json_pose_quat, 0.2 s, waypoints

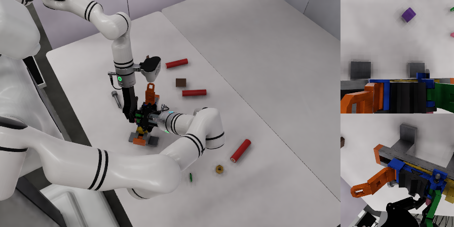R 305 -23 152, -24 77 -59, -59 -60 -54, 8. L 293 19 92, -13 -31 -94, -66 -68 31, 14. Camera 115 -540 935, 29 50 -82, 86 -51 0
{"right": {"position": [0.305, -0.023, 0.152], "rotation": [0.381, -0.860, 0.238, 0.242], "gripper": 0.008}, "left": {"position": [0.293, 0.019, 0.092], "rotation": [0.169, 0.916, -0.363, -0.002], "gripper": 0.014}}

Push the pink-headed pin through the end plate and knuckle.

{"right": {"rotation": [0.380, -0.858, 0.244, 0.246], "gripper": 0.000}, "left": {"position": [0.293, 0.018, 0.092], "rotation": [0.170, 0.914, -0.368, 0.001], "gripper": 0.000}}
